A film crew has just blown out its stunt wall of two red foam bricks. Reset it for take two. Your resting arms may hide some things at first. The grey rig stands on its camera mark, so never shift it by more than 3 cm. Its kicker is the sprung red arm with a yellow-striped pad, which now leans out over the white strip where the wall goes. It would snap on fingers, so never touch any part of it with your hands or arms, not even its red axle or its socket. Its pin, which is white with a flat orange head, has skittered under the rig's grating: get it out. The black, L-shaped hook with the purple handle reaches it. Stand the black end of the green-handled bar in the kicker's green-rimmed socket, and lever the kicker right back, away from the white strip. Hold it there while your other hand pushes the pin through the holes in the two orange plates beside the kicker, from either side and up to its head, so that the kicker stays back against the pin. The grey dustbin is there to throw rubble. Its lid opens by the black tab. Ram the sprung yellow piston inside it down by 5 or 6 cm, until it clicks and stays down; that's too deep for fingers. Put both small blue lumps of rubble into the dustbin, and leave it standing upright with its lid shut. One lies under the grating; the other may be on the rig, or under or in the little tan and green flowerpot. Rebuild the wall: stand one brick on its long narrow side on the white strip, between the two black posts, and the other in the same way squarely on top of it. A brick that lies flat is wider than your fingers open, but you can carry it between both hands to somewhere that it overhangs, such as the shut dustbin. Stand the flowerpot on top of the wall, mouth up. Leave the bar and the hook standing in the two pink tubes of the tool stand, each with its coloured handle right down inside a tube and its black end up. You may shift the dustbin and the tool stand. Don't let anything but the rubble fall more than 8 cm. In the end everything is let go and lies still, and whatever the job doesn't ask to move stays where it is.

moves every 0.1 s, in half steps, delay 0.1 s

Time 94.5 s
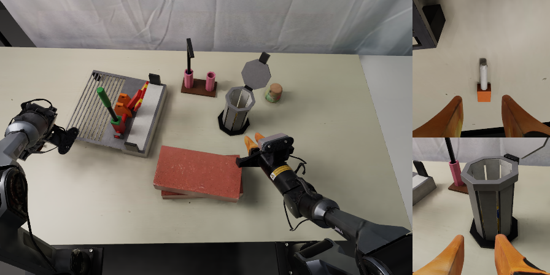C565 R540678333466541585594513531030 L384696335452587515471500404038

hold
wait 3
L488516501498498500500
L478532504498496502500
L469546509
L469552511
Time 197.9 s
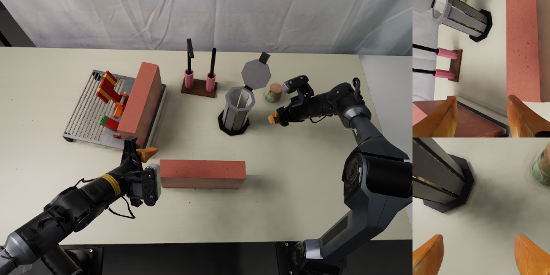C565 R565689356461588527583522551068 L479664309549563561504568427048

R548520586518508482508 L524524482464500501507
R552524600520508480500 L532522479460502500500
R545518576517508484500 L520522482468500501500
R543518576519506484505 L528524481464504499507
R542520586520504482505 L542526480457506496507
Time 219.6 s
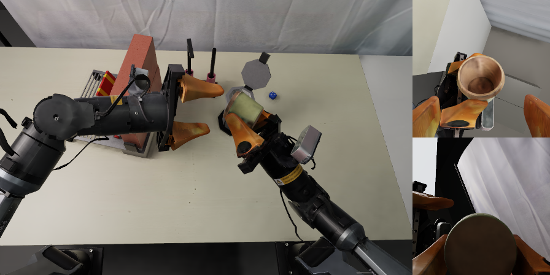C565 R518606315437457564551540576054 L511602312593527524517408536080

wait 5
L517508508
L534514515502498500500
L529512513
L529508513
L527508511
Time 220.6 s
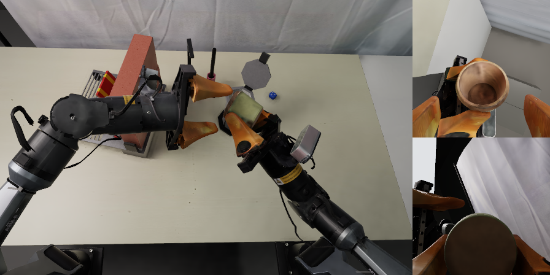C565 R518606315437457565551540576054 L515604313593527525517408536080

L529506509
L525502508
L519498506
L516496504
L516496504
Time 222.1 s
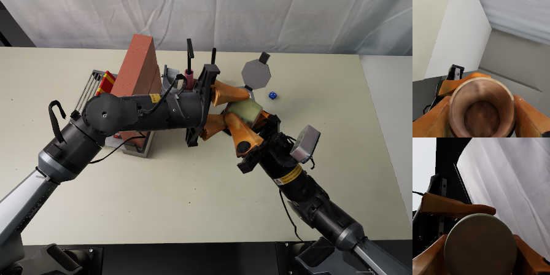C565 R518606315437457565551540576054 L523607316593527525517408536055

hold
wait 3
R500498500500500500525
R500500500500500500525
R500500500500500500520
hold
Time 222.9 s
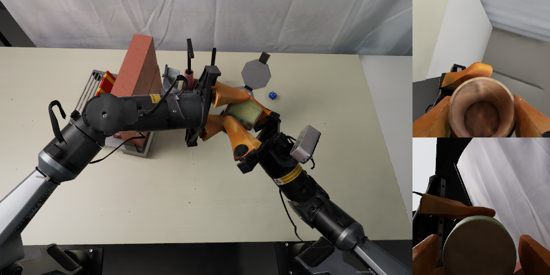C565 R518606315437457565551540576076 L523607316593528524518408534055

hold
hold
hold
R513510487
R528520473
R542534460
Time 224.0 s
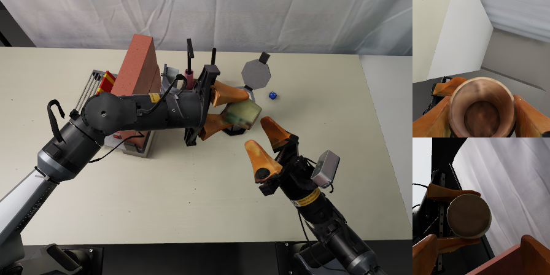C565 R529614308439459567553542574078 L523607316593528525519408534055

R519548508491504491493 L439544552528496538490
R518554520487508489500 L433544555528496540490
R512544519489506491500 L446532541521498532490
R515550533485508487500 L449526537521498528490
R518560544482510484500 L447524537521498528490
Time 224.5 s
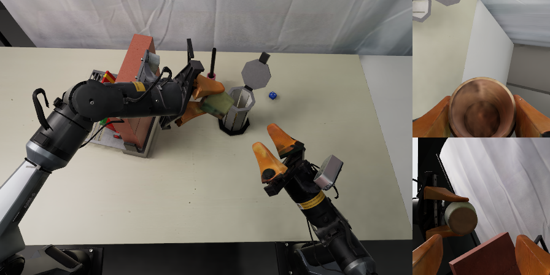C565 R534622309440465572559542569069 L512614325585542532537410522055

R521564550480512482500 L443524540521498530490
R521564554480510480492 L442524542521498530490
R524560558480512480492 L440522542521498532490
R526558562480512480500 L440520544521498532490
R518540540487508485500 L457514530514498523490
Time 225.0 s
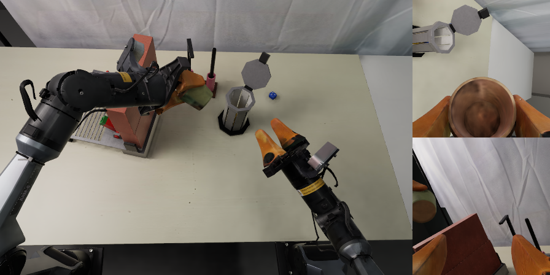C565 R540635321445484582571542557062 L501619334575553540553416510055

R520544542486506483500 L457512530514498523490
R525550550484506481500 L451512533516496525490
R532556561482508478500 L442512540519496528490
R522542544486506483500 L455508532514498523490
R524546544486504483494 L455506532514498523490
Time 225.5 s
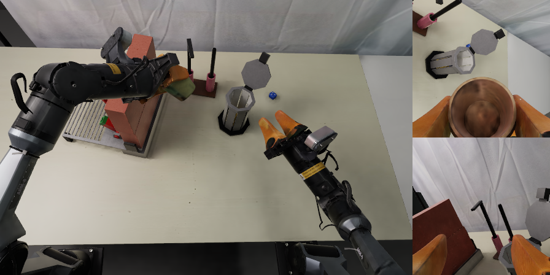C565 R545644332448499586578540548062 L492621340566558547565424503055

R529550548488504481494 L451506533516498525490
R536556557486504477500 L443506538521496528490
R524542540488502483500 L455506530516498523490
R526544540488502483500 L457502530516498525490
R530552545488500481500 L453500535519496526490
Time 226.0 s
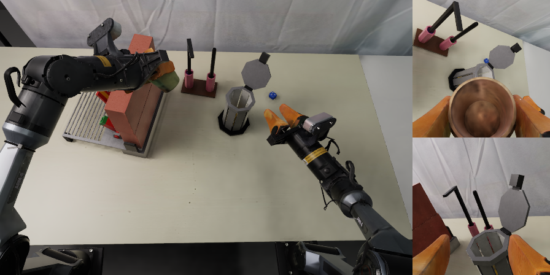C565 R550652341451510587583535543056 L485622345558562553574433497055

R537560555486500479500 L445498539521496528490
R526546538490500483500 L457500532516496523490
R526546538490498483495 L459496532516498523490
R530552541490498481495 L457496534518498524490
R537562551488496479500 L451494539521498528490
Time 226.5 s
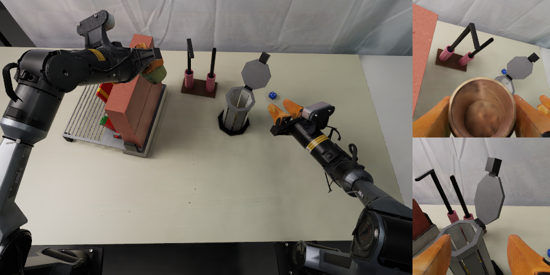C565 R557662351453522586587528541053 L477622351548565559583445491055

R525548534491498485500 L461496530516498523490
R525550534493496485500 L465496529516498523490
R528556538492494483500 L463496530517498527490
R535566547490494479500 L459496534519500530490
R525550530492496483500 L468496527516500523490
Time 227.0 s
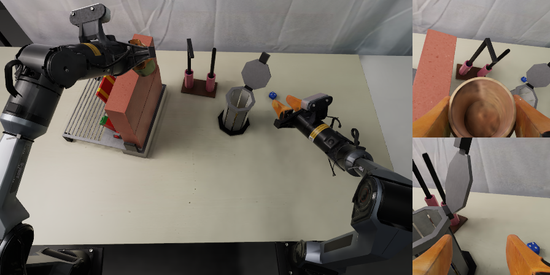C565 R563672361453531583588521542052 L471623356539565565590460487055

R525552528492494483495 L470498525516500523490
R527560534494492482495 L470502525517500527490
R534570541492490481500 L468506527517502533490
R525554528495494484500 L476508520510502525490
R523556526495492484500 L480514518508502525490
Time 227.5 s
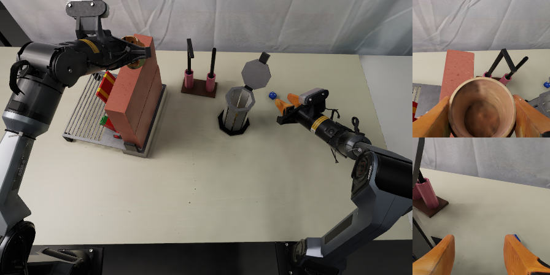C565 R568683369453540579588512546047 L466623361530564571595475482055

R521560526494490482500 L483516514508504525490
R523562528494490482500 L485514513511504527490
R520554522495492484500 L487514511508504525490
R518546516497494486500 L491512509508504521490
R515538513497494488500 L493510509506504518490
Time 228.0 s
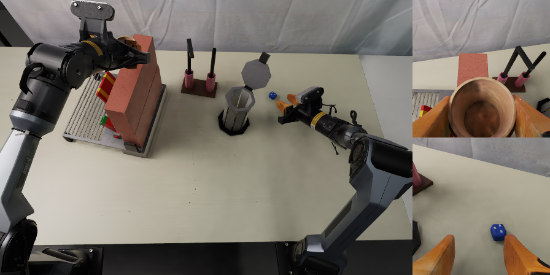C565 R572693374453545575586506550047 L464625363523565572597488479055

R513534511497494490500 L495510507505504514490
R511530507497496492500 L494508505505502512490
R509524505497496494500 L494506505503502512490
R506522503497496494500 L496502502503502510490
R508520503497498494500 L496500502503502508490
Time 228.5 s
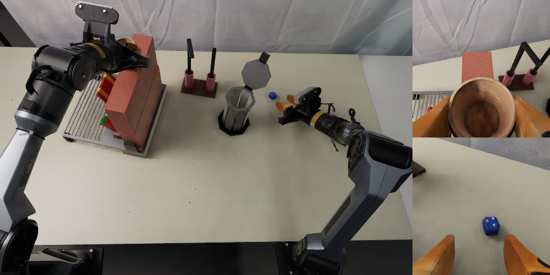C565 R574699377452548573584502554047 L463628363520565573597495477055

R508522503497498494500 L498498502503502506490
R508522503497498492500 L498498502503502506490
R506518501497498494500
R504512500
R504508498
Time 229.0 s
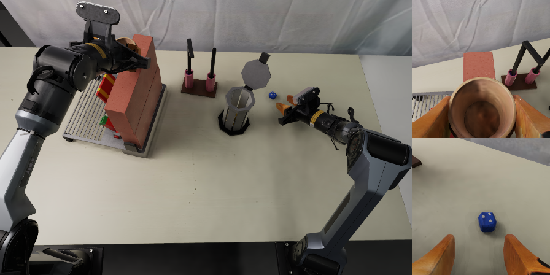C565 R575702378452550573584500555047 L463628364519565573597498476055

R504506498
R504506498
R502504498
R502504498
hold
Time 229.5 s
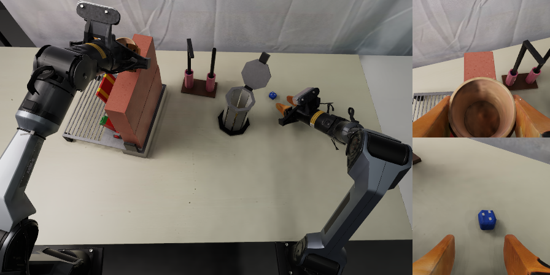C565 R575703378452551572583499555047 L462628364519566573597499476055

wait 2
R495506515 L500510500502500498490
R493514531 L500522502504500498490
R486518542 L500530500
R480518540 L498528498504498498490
R481512528 L497514494
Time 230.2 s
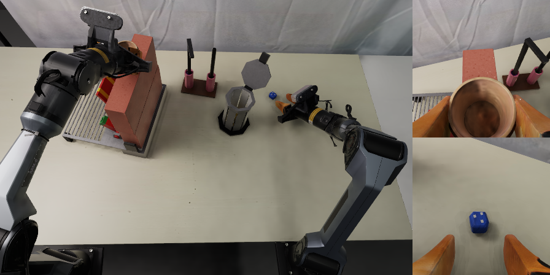C565 R575706382453551572583498555047 L463632365519565574597499476055

R482510524500500504500 L497506494
R484508524 L497504494
R484508524 L497502494
R488504519 L497502494
R486502517 L497502492
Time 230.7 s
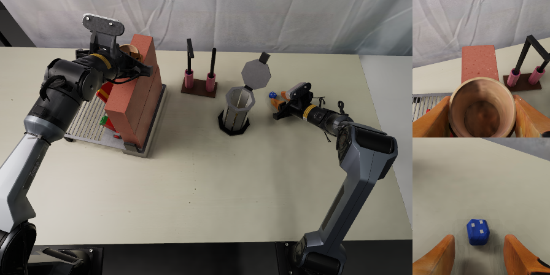C565 R573709386452551571583498556047 L463635365519564575597499476055

R486502517 L497502492
R486502517 L497504494
R486502517 L497504494
R489502515 L497504492
R491498511 L497504492
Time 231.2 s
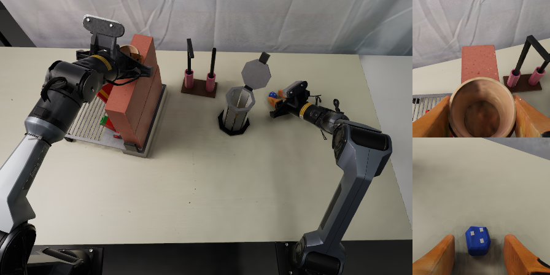C565 R571711389452551571582498557047 L463635365519563575597499476055

R493496507 L497504492
R494496505 L497504492
R494496505 L497504492
R494494505 L497504494
R496496504 L498504496
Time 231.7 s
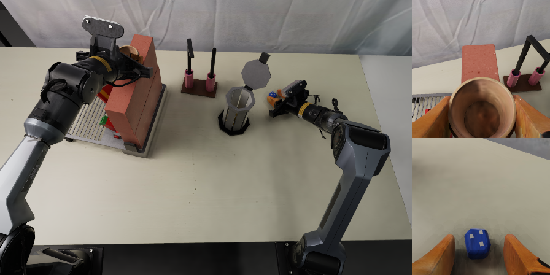C565 R571711389452551571583498556047 L463635365519563576597499476055

R496498502
hold
hold
hold
hold
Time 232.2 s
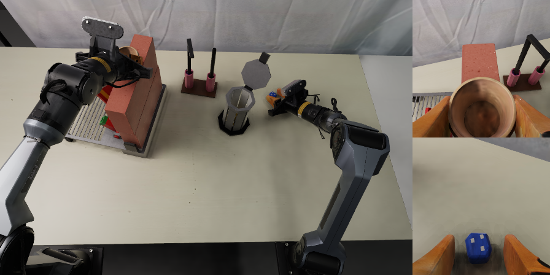C565 R570710390452551572583499555047 L463635364519563576597498477055

R498504502 L500502500500500500530
R497508506 L500500500500500500530
R497506506 L500500500500500500524
R498504504
R500500502502500500460
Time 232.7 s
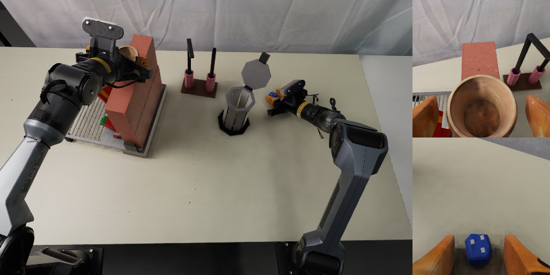C565 R569711391452551572583500556047 L462636364519563575597499477083

R500500502502500500460
R500500500500500500469
R500500500500500498479
R500500500500500498479
R500500500500500498479
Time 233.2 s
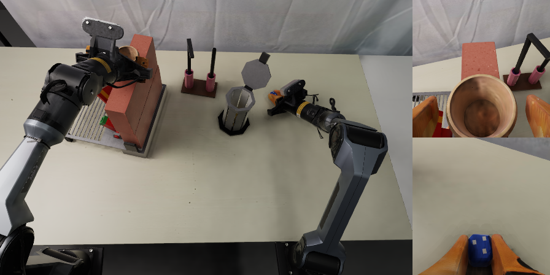C565 R570711391453550572583500555023 L462636364519563575597499477083

R500480498 L497488486
R500460498 L493478473
R501438490 L490470459
R502424482 L489468451
R503422468498502500490 L489472451
R506424457 L487476453
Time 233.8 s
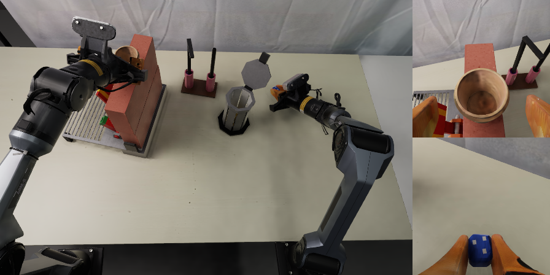C565 R569701390453550573583498555023 L461629358519561576597498477083

R510440461 L490484463
R510442457498504498490 L490488457
R505440449498506498490 L489490451
R501438446498506496490 L487488447
R495436444 L487486443496500502500
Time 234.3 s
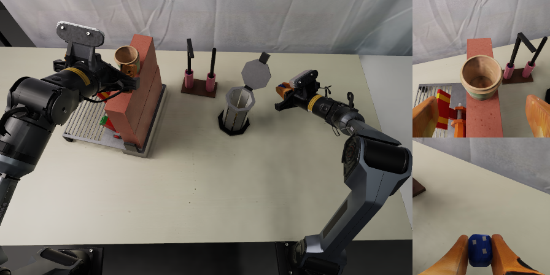C565 R569687382455551573585498553023 L459624349520561576597498477083

R491436443500502496490 L486488441
R487442443502502496490 L487490443
R477444444501502494490 L487492451
R468446443503500494490 L490494459
R471456452 L491498469
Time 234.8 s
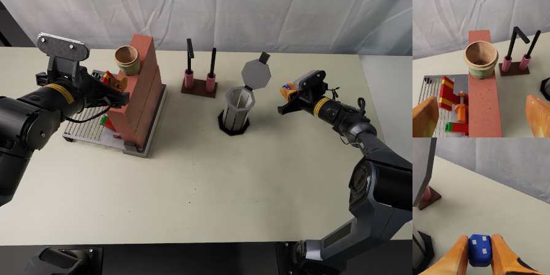C565 R567673371458551575585494552023 L456619338519562576597499477083

R464460455504498496490 L494504482
R456458456504498496490 L497508492
R462468463 L500510498
R457470470502498498490 L500510498
R449472473504498498490 L500508498
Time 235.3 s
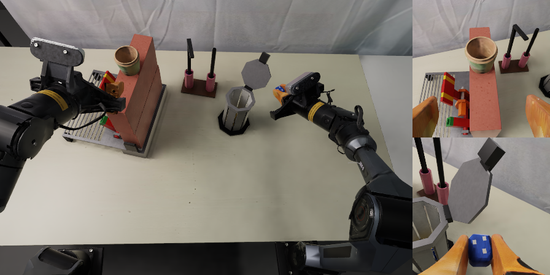C565 R558664364458549576584490553023 L455618335519562576597499477083

R442476479 L500508498
R436480484502498502490 L500506500
R439488494499502506490
R444496501497504508490
R464498503497504506490
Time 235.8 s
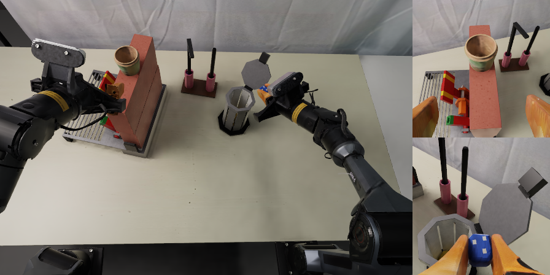C565 R545660360456548576582488555023 L455619334519562576597499477083

R471502509495506507490
R473508513495506507490
R473512515493506507490
R475512512495506507490
R487506507496504504490
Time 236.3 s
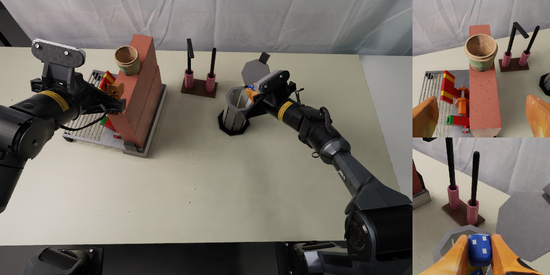C565 R538661362455548575584493554023 L455619334519563576597499477083

R491506507496504502490
R491508509496504502490
R491510511494504503490
R489512509494504503490
R489510509494504505490
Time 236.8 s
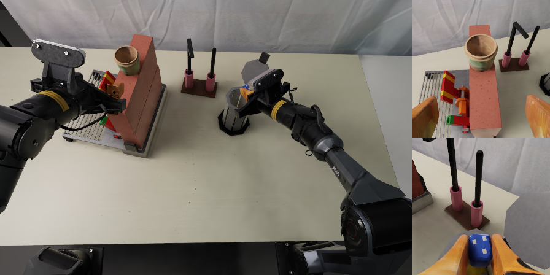C565 R535663363456550575585496553023 L455619334519563576597499477083

R493510507
R496506504
R500502504
hold
R502500504
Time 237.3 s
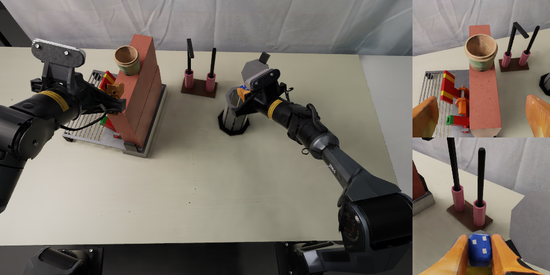C565 R533664363456550574585498552023 L455619334519563576597499477083

hold
hold
hold
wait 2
R500518500
R498536500
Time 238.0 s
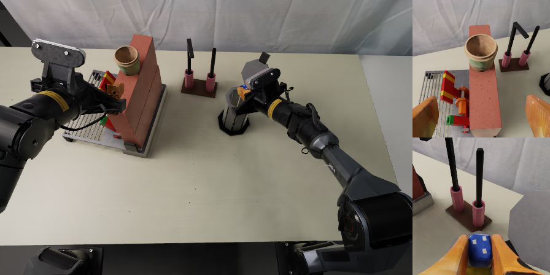C565 R533664364456550574586499551023 L455619334519563576597499477083

R498548498
R497554494500500500490
R495534494
R493516495
R491502495500496502521
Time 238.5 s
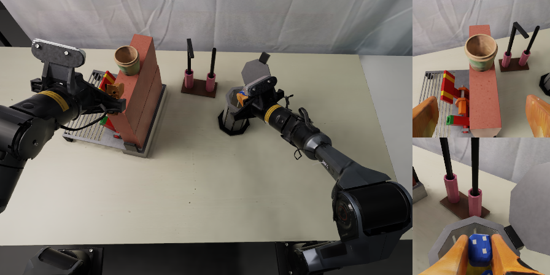C565 R534672364459551575587498549023 L455619334519563576597499477083

R491500495500496502521
R491500495500496502516
R491500495
R493500495
R496502496
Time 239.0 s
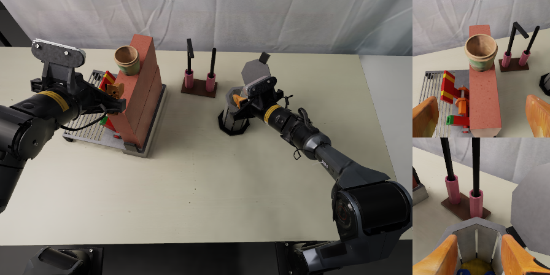C565 R534672364458551575587499549042 L455619334519563576597499477083

R498502496
R511488491504496498500
R525472486508492497500
R538454482512490499500
R547442484514488499500
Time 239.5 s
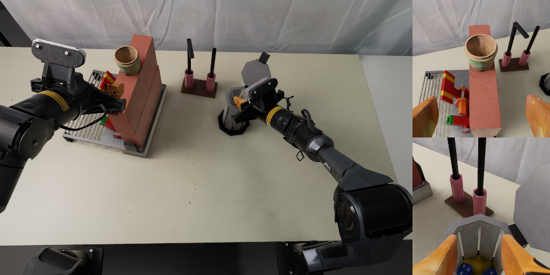C565 R534672363456551574585498553042 L455619334519563576597499477083

R548444493514488499500
R546450502514488499500
R550452519516486498500
R551448531518486498500
R537462527514490499500
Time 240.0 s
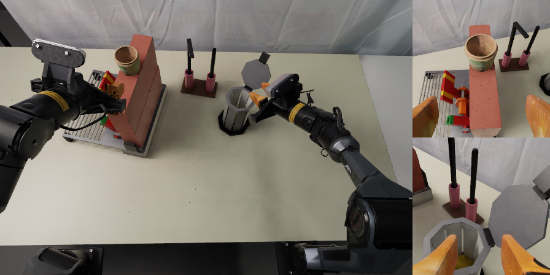C565 R544662362448543573579491561042 L455619334519563576597499477083

R533474529510492499500
R531478531510492499500
R533478533510494499500
R531480529510494499500
R524482524508496499500
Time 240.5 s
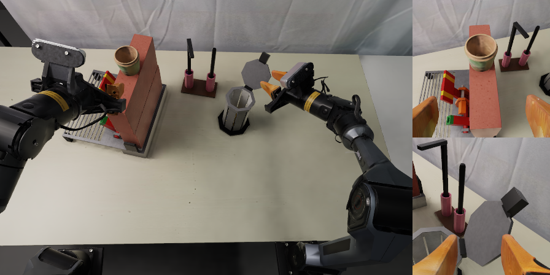C565 R550657368443538572574487566042 L455619334519563576597499477083

R520484520506496499500
R518486518506498499500
R520486518506498499500
R520488518506498499500
R520486518506498499500
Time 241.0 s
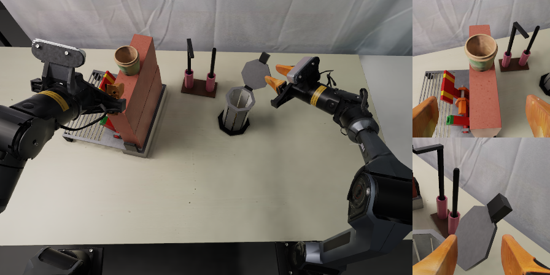C565 R553655371440536571572485568042 L455619334519563576597499477083

R518488516
R515490511
R511492507
R509492507
R509494507
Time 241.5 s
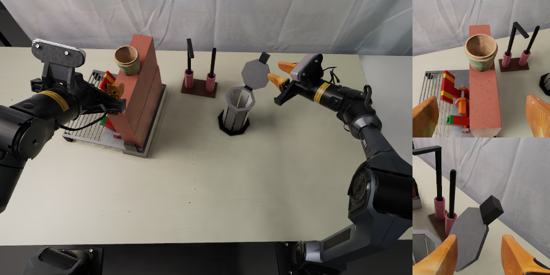C565 R554655373439535571571484569042 L455619334519563576597499477083

R509494507
R509494505
R506496503
R504498502
hold
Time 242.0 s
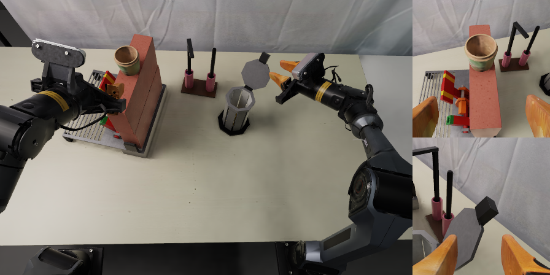C565 R555654374439535571571483568042 L455619334519563576597499477083

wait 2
R491504513502500500500
R482510524
R473516535502498500500
R468518539
R470518539
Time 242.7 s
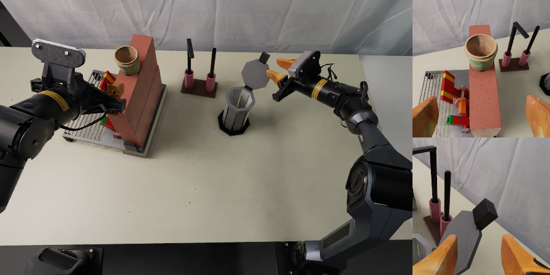C565 R553656377438534571570483569042 L455619334519563576597499477083

R471516535
R475512533
R475510531
R477498508507498493500
R477486488513496487500
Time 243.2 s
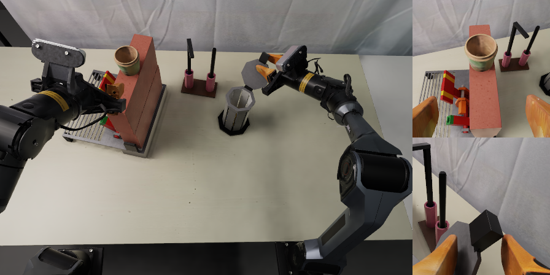C565 R548659383438534571570483570042 L455619334519563576597499477083

R471476467518494480500
R465470451522492476500
R458474442526490473500
R456480436525488471500
R454492434527488471500
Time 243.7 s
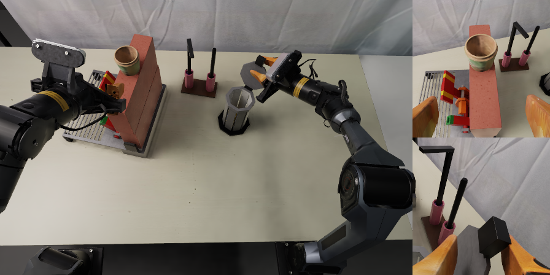C565 R542655376438534571561464570042 L455619334519563576597499477083

R454500434527490471500
R456512436527490469500
R458520440527490469500
R462530443527488469500
R465536445527488469500
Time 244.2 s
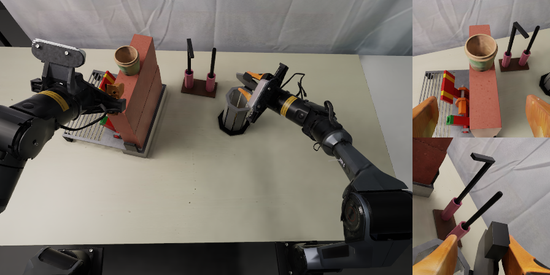C565 R534656364438533572547442567042 L455619334519563576597499477083

R472540454524490474500
R476540460520494476500
R478544464513498485500
R476550464507500493500
R479558468
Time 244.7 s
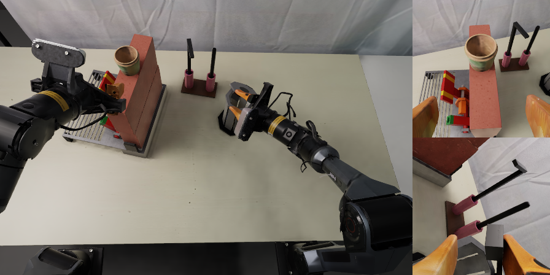C565 R528666355439533572529425559042 L455619334519563576597499477083

R479564472504500500500
R482564480
R487558485
R491524489
R495492490
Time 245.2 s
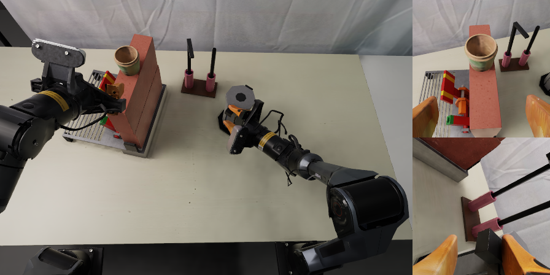C565 R525678351440532573528423557042 L455619334519563576597499477083

R502484482
R510482475
R520484460
R533484449
R541478442
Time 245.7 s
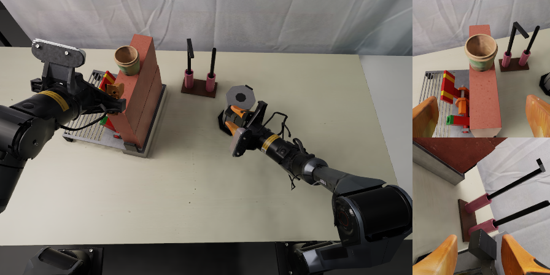C565 R527674347439530574529423556042 L455619334519563576597499477083

R541474442
R528484457
R528476455
R534466453
R532464453
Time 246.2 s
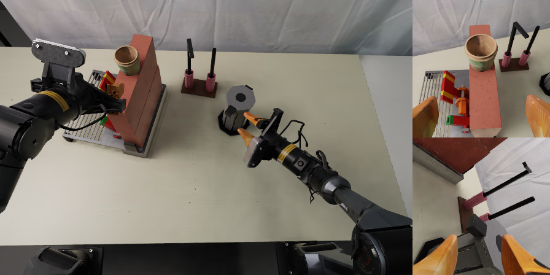C565 R535667339439529574530422555042 L455619334519563576597499477083

R526472457494498497500
R515488472494500497500
R509500485494500499500
R503504494
R504504496
